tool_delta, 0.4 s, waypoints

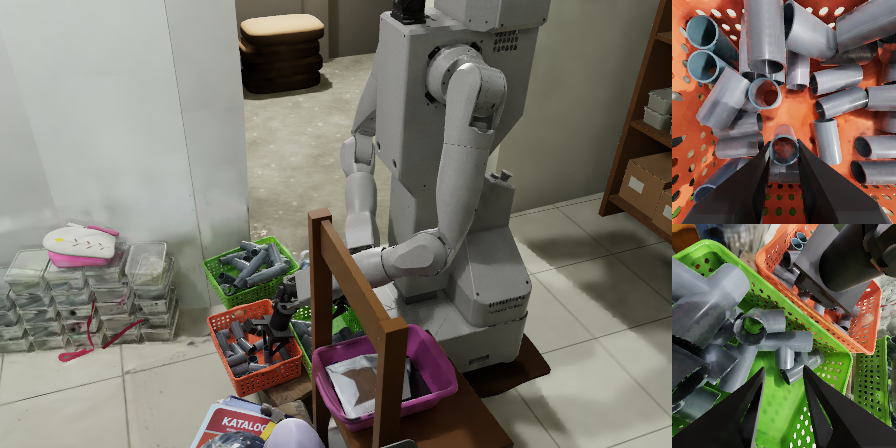R -40 1305 1401, -59 75 -31, -75 -37 54, 44. L -200 1359 1316, -33 93 -16, -44 0 90, 30. Base. Camera 1411, 0 56 83, 100 0 0

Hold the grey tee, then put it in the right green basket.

R499499500500500500499 L505502494501501500470 B500500500
